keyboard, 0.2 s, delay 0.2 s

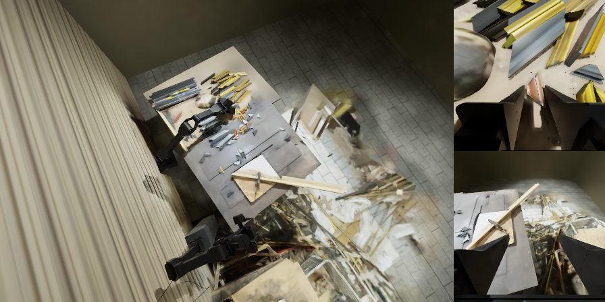R 142 1014 -162, 71 64 29, 40 -2 -92, 86. L -19 1325 684, 10 82 56, 99 -2 -14, 34. Camera 1340, 0 97 24, 100 0 0

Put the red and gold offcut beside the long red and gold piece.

L> r1 x12
